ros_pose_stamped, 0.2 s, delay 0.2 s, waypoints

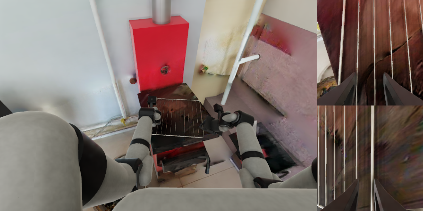R 566 -153 604, 49 41 -77, -8 -86 -51, 19. L 628 108 599, 61 -6 -79, -10 -100 0, 37. Base. Camera 64 61 1259, 71 2 -70, 1 -100 -1
right_pose: {position: {x: 0.5656, y: -0.1528, z: 0.6040}, orientation: {x: -0.934, y: 0.104, z: -0.235, w: 0.246}}
right_gripper: {position: 0.0193}
left_pose: {position: {x: 0.6281, y: 0.1085, z: 0.5991}, orientation: {x: 0.945, y: -0.046, z: 0.322, w: 0.018}}
left_gripper: {position: 0.0368}
base: {forward: 0.0000, left: 0.0000, turn_left: 0.000}

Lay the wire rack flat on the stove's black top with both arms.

right_pose: {position: {x: 0.5569, y: -0.1626, z: 0.6355}, orientation: {x: -0.936, y: 0.110, z: -0.233, w: 0.241}}
right_gripper: {position: 0.0204}
left_pose: {position: {x: 0.6184, y: 0.1042, z: 0.6384}, orientation: {x: 0.946, y: -0.046, z: 0.322, w: 0.012}}
left_gripper: {position: 0.0384}
base: {forward: 0.0001, left: 0.0002, turn_left: 0.000}
